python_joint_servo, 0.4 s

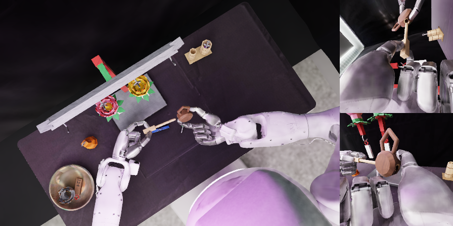R joints 33 -60 22 119 67 -4 6, 390 -59 175, 83 42 37, 17 -81 56, 53, tips -58 -63 198, -55 -129 199, -27 -77 97, -7 -80 91, 11 -88 81. L joints 57 -52 8 85 -36 7 25, 429 78 168, -20 -98 0, 88 -18 -43, 11, tips -44 85 189, -45 104 190, -27 77 97, -6 80 92, 12 87 83. Camera 379 24 1045, 6 -5 -100, -58 -81 0
right.servo_j([0.581, -1.039, 0.379, 2.071, 1.175, -0.078, 0.103])
right.gripper.move(0.053)
right.move_thumb(-0.058, -0.063, 0.198)
right.move_index(-0.055, -0.129, 0.199)
right.move_middle(-0.027, -0.077, 0.097)
right.move_ring(-0.007, -0.080, 0.091)
right.move_little(0.011, -0.088, 0.081)
left.servo_j([0.987, -0.906, 0.133, 1.483, -0.625, 0.129, 0.436])
left.gripper.move(0.011)
left.move_thumb(-0.044, 0.085, 0.189)
left.move_index(-0.045, 0.104, 0.190)
left.move_middle(-0.027, 0.077, 0.097)
left.move_ring(-0.006, 0.080, 0.092)
left.move_little(0.012, 0.087, 0.083)

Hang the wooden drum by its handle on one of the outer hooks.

right.gripper.move(0.033)
right.move_thumb(-0.058, -0.062, 0.198)
left.servo_j([0.950, -0.897, 0.183, 1.495, -0.650, 0.129, 0.414])
left.gripper.move(0.000)
left.move_index(-0.044, 0.104, 0.190)
